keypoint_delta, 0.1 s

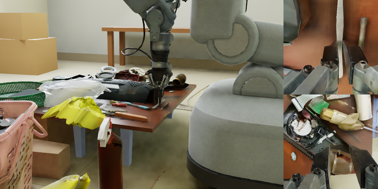R 108 188 1438, 0 100 1, 36 -1 93, 25. L 62 302 1102, -1 100 0, 92 1 -40, 8. Camera 318, 0 24 97, 100 0 0

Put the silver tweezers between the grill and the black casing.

R500500500499500495502500504 L505483504493501503508501496
